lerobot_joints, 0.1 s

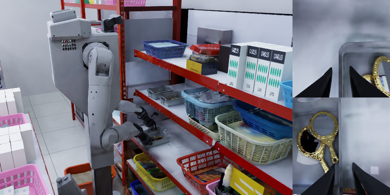R joints 11 -20 44 95 -41 -18 -36, 376 -3 49, 65 17 -74, 11 -98 -14, 32. L joints -7 24 -24 -89 51 29 -26, 499 199 48, 59 -8 -81, 10 -98 17, 32. Camera -302 -1632 1050, 35 87 -34, 93 -37 0
{"right_j1.pos": 11.3, "right_j2.pos": -20.4, "right_j3.pos": 44.0, "right_j4.pos": 94.8, "right_j5.pos": -41.4, "right_j6.pos": -17.7, "right_j7.pos": -35.9, "right_grip.pos": 35, "left_j1.pos": -6.5, "left_j2.pos": 23.7, "left_j3.pos": -24.1, "left_j4.pos": -88.6, "left_j5.pos": 51.3, "left_j6.pos": 29.3, "left_j7.pos": -26.2, "left_grip.pos": 35}

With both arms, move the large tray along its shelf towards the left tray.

{"right_j1.pos": 11.3, "right_j2.pos": -20.1, "right_j3.pos": 44.0, "right_j4.pos": 94.9, "right_j5.pos": -41.8, "right_j6.pos": -17.8, "right_j7.pos": -35.7, "right_grip.pos": 36, "left_j1.pos": -6.5, "left_j2.pos": 23.7, "left_j3.pos": -24.1, "left_j4.pos": -88.5, "left_j5.pos": 51.3, "left_j6.pos": 29.4, "left_j7.pos": -26.4, "left_grip.pos": 36}
